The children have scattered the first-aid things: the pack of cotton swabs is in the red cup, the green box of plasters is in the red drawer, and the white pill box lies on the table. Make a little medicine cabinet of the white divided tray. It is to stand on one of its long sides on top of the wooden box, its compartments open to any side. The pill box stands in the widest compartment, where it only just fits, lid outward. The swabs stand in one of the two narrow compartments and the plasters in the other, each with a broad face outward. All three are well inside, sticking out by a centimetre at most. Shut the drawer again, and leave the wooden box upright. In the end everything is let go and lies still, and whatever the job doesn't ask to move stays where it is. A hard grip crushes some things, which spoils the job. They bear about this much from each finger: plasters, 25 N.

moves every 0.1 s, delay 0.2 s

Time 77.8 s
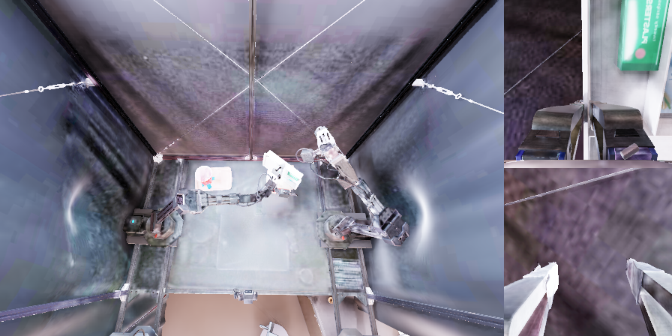C565 R580709391496551586452424543046 L545757376564503577503400501002

L501497499
L502497498
L502497498
L501497498
L501496499
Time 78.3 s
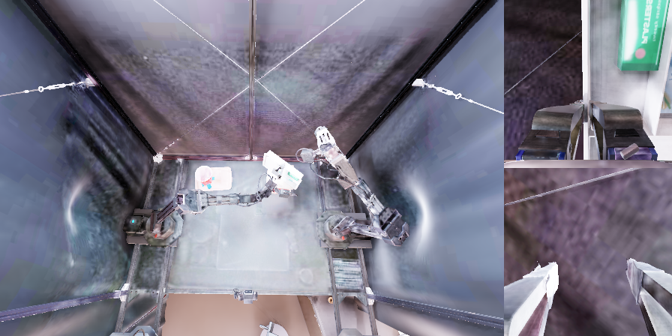C565 R580709391496551586452424543046 L545757375564502577502400501002

L500498501
L499497503
L498498503
L498498503
